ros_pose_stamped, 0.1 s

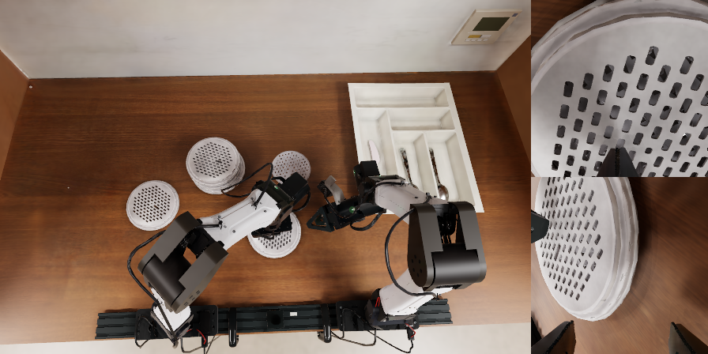R 236 -114 49, -13 73 -67, 34 -60 -72, 48. L 226 14 41, -3 1 -100, 11 -99 -1, 0. Camera 35 45 931, 36 -3 -93, -3 -100 2
right_pose: {position: {x: 0.2357, y: -0.1136, z: 0.0486}, orientation: {x: -0.895, y: -0.184, z: -0.013, w: 0.406}}
right_gripper: {position: 0.0475}
left_pose: {position: {x: 0.2257, y: 0.0137, z: 0.0407}, orientation: {x: -0.998, y: -0.054, z: 0.013, w: 0.006}}
left_gripper: {position: 0.0000}

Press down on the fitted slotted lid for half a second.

right_pose: {position: {x: 0.2357, y: -0.1136, z: 0.0486}, orientation: {x: -0.895, y: -0.185, z: -0.013, w: 0.406}}
right_gripper: {position: 0.0461}
left_pose: {position: {x: 0.2289, y: 0.0068, z: 0.0372}, orientation: {x: -0.999, y: -0.054, z: 0.005, w: -0.002}}
